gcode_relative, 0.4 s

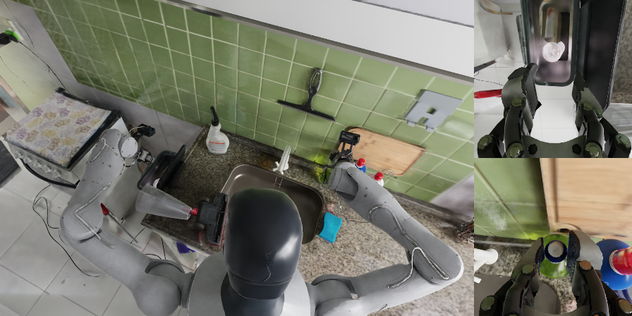R 557 -358 380, 83 -21 -51, -25 -97 0, 26. L 524 455 289, 35 -12 -93, -34 -94 0, 40. Camera -100 39 1296, 55 3 -84, 7 -100 2

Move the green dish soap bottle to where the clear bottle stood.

T1 G91 G1 X0.6 Y-0.1 Z-0.1 A0.0 B0.0 C0.0 S0.0
T2 G91 G1 X0.0 Y0.0 Z0.0 A0.0 B0.0 C0.0 S40.5
